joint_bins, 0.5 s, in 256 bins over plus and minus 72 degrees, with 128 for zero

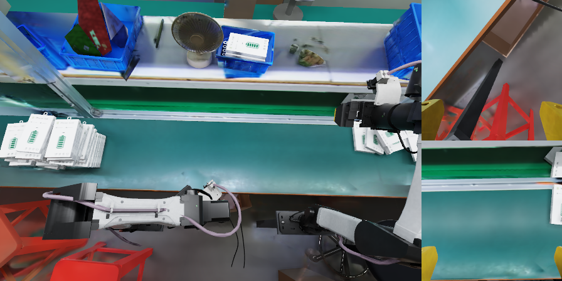R joints -13 76 99 -83 -5 -11, 274 -360 313, 49 -2 -87, -1 -100 2, 94. L joints -86 83 48 -56 -12 -38, 50 96 51, 21 4 -98, -73 -66 -18, 77. Camera -15 51 823, 37 -1 -93, 2 -100 2

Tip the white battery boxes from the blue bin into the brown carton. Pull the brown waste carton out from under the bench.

152 141 141 135 134 153 197 113 179 131 172 126 135 180
